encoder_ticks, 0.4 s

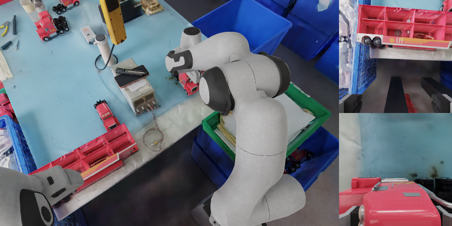R joints -22 37 0 -102 0 139 -64, 609 -477 101, 0 0 -100, 100 -6 0, 68. L joints 1 -38 0 -159 0 121 45, 332 238 312, 0 0 -100, 2 -100 0, 78. Camera 97 -3 950, 39 -27 -88, -58 -81 0
1792,2473,2048,888,2051,3631,1322,68,2060,1617,2051,244,2050,3420,2559,78

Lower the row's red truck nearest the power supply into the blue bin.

1780,2317,2049,797,2050,3566,1318,61,2060,1617,2051,244,2050,3420,2559,78
